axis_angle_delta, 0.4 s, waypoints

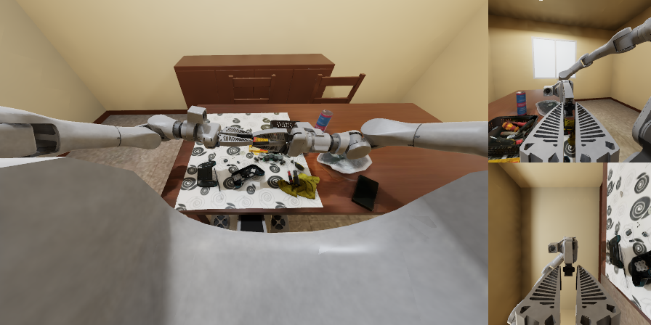R 141 -15 231, 5 100 2, 1 2 -100, 35. L 144 11 232, -18 -98 -2, -98 17 1, 23. Base. Head 0 51. Camera -237 25 560, 64 1 -77, 0 -100 -1

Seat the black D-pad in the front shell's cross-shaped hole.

right position: -0.1 0.2 0.0; gripper: 3.6
left position: 0.0 0.0 0.0; gripper: 1.8
base: 0.0 0.0 0.0
head: 0.0 -0.1
